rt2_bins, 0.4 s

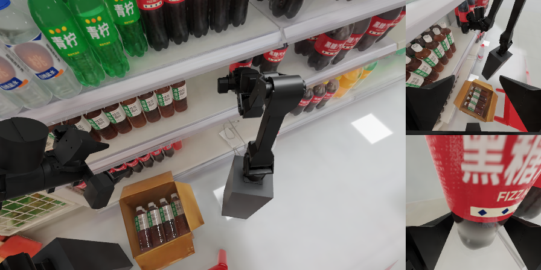R 384 -495 469, 90 -34 -28, -36 -93 0, 79. L 116 19 654, 23 -69 -68, -95 -32 1, 86. Camera -142 -92 1083, 46 -21 -86, -42 -91 -1

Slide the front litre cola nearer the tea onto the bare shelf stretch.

0 128 137 127 128 127 132 140 128 128 128 128 128 128 1
